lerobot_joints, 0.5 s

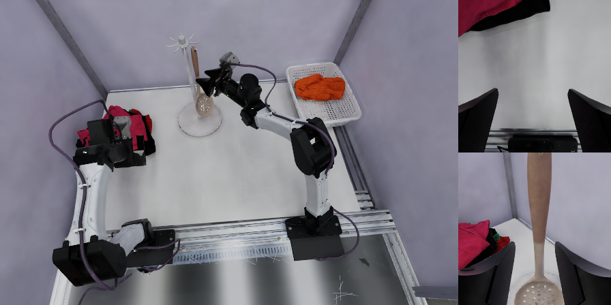R joints 31 116 86 42 -18 4, 498 54 317, 64 74 22, 76 -65 -2, 46. L joints 7 62 61 -56 3 6, 248 327 191, 56 0 -83, -1 -100 -1, 83. Camera -162 9 932, 48 -3 -87, -8 -100 -1
{"right_j1.pos": 30.5, "right_j2.pos": 115.8, "right_j3.pos": 86.1, "right_j4.pos": 41.9, "right_j5.pos": -18.2, "right_j6.pos": 4.4, "right_grip.pos": 54, "left_j1.pos": 6.5, "left_j2.pos": 61.7, "left_j3.pos": 60.5, "left_j4.pos": -55.5, "left_j5.pos": 3.4, "left_j6.pos": 6.4, "left_grip.pos": 99}

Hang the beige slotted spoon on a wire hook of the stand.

{"right_j1.pos": 27.0, "right_j2.pos": 103.7, "right_j3.pos": 76.2, "right_j4.pos": 45.6, "right_j5.pos": -21.7, "right_j6.pos": 5.1, "right_grip.pos": 55, "left_j1.pos": 6.5, "left_j2.pos": 61.7, "left_j3.pos": 60.5, "left_j4.pos": -55.5, "left_j5.pos": 3.4, "left_j6.pos": 6.4, "left_grip.pos": 100}
